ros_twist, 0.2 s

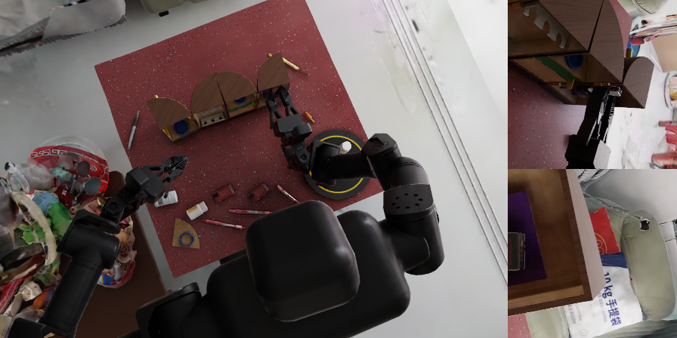R 493 -175 134, 100 -7 1, -7 -98 -21, 23. L 369 160 256, 32 -82 -47, -93 -37 0, 0. Camera 138 42 1349, 12 -5 -99, -38 -92 0

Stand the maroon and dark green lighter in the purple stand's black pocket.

right_twist: {linear: {x: 0.000, y: -0.008, z: -0.007}, angular: {x: -0.08, y: 0.01, z: 0.02}}
right_gripper: {position: 0.005}
left_twist: {linear: {x: 0.000, y: 0.000, z: 0.000}, angular: {x: 0.00, y: 0.00, z: 0.00}}
left_gripper: {position: 0.000}
